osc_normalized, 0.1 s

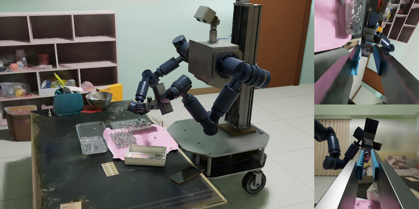R 360 6 209, 4 88 48, 100 -4 -1, 12. L 362 45 225, -4 -88 -47, 19 -47 86, 20. Camera 958 1674 848, -33 -88 -34, -94 35 0

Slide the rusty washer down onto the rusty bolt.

[0.000, 0.000, 0.000, 0.000, 0.000, 0.000, 1.00, 0.001, -0.006, -0.004, 0.000, 0.000, 0.000, 0.79]
